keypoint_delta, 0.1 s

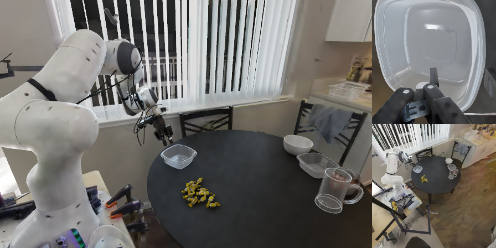R -98 561 1011, 43 85 -31, -67 53 52, 51. Camera 652, 0 40 92, 100 0 0

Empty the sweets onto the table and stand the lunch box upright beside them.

R526431439465527502466505506
